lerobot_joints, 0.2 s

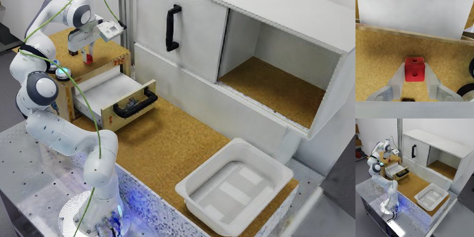R joints -49 -51 68 -97 51 78 -30, 452 -302 254, 7 0 -100, -15 99 -1, 33. Camera -811 564 1182, 48 -59 -65, -75 -66 6
{"j1.pos": -48.8, "j2.pos": -50.9, "j3.pos": 67.9, "j4.pos": -97.4, "j5.pos": 50.5, "j6.pos": 78.4, "j7.pos": -30.3, "grip.pos": 42}

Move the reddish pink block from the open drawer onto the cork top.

{"j1.pos": -47.2, "j2.pos": -51.7, "j3.pos": 67.9, "j4.pos": -99.7, "j5.pos": 52.7, "j6.pos": 80.2, "j7.pos": -29.5, "grip.pos": 0}
